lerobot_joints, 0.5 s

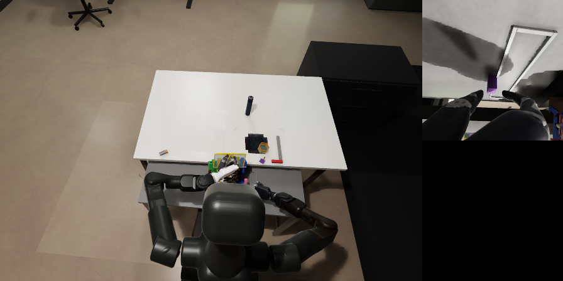R joints -32 -52 66 2 -103 -5 -16, 416 -213 -46, 64 4 -77, -8 100 -2, 26, tips -10 86 173, -11 132 186, -17 88 124, -37 96 123, -56 103 119. L joints -66 32 -81 -16 122 -2 -24, 484 -31 203, 99 -11 3, -10 -98 -16, 28, tips -10 95 165, -12 149 169, 6 108 114, 22 106 114, 43 109 112. Camera -90 49 1281, 53 3 -85, 6 -100 1
{"right_j1.pos": -32.5, "right_j2.pos": -52.0, "right_j3.pos": 66.4, "right_j4.pos": 1.9, "right_j5.pos": -102.6, "right_j6.pos": -4.5, "right_j7.pos": -16.4, "right_grip.pos": 26, "right_thumb_x.pos": -10.0, "right_thumb_y.pos": 86.3, "right_thumb_z.pos": 172.7, "right_index_x.pos": -10.6, "right_index_y.pos": 132.2, "right_index_z.pos": 186.1, "right_middle_x.pos": -16.8, "right_middle_y.pos": 88.4, "right_middle_z.pos": 124.3, "right_ring_x.pos": -36.7, "right_ring_y.pos": 96.4, "right_ring_z.pos": 123.3, "right_little_x.pos": -56.1, "right_little_y.pos": 102.9, "right_little_z.pos": 119.4, "left_j1.pos": -65.8, "left_j2.pos": 32.0, "left_j3.pos": -80.7, "left_j4.pos": -15.9, "left_j5.pos": 121.7, "left_j6.pos": -1.6, "left_j7.pos": -23.7, "left_grip.pos": 27, "left_thumb_x.pos": -10.4, "left_thumb_y.pos": 94.7, "left_thumb_z.pos": 165.3, "left_index_x.pos": -11.9, "left_index_y.pos": 149.0, "left_index_z.pos": 168.7, "left_middle_x.pos": 6.1, "left_middle_y.pos": 108.5, "left_middle_z.pos": 113.8, "left_ring_x.pos": 22.4, "left_ring_y.pos": 106.3, "left_ring_z.pos": 113.7, "left_little_x.pos": 42.8, "left_little_y.pos": 108.7, "left_little_z.pos": 112.5}

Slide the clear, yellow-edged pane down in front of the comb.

{"right_j1.pos": -32.5, "right_j2.pos": -52.0, "right_j3.pos": 66.4, "right_j4.pos": 1.9, "right_j5.pos": -102.6, "right_j6.pos": -4.5, "right_j7.pos": -16.4, "right_grip.pos": 31, "right_thumb_x.pos": -10.0, "right_thumb_y.pos": 87.0, "right_thumb_z.pos": 172.4, "right_index_x.pos": -10.6, "right_index_y.pos": 131.5, "right_index_z.pos": 186.0, "right_middle_x.pos": -16.8, "right_middle_y.pos": 88.4, "right_middle_z.pos": 124.3, "right_ring_x.pos": -36.7, "right_ring_y.pos": 96.4, "right_ring_z.pos": 123.3, "right_little_x.pos": -56.1, "right_little_y.pos": 102.9, "right_little_z.pos": 119.4, "left_j1.pos": -65.3, "left_j2.pos": 31.8, "left_j3.pos": -81.1, "left_j4.pos": -15.2, "left_j5.pos": 122.4, "left_j6.pos": -1.1, "left_j7.pos": -22.9, "left_grip.pos": 0, "left_thumb_x.pos": -10.4, "left_thumb_y.pos": 94.6, "left_thumb_z.pos": 165.4, "left_index_x.pos": -11.9, "left_index_y.pos": 149.0, "left_index_z.pos": 168.7, "left_middle_x.pos": 6.1, "left_middle_y.pos": 108.5, "left_middle_z.pos": 113.8, "left_ring_x.pos": 22.4, "left_ring_y.pos": 106.3, "left_ring_z.pos": 113.7, "left_little_x.pos": 42.8, "left_little_y.pos": 108.7, "left_little_z.pos": 112.5}
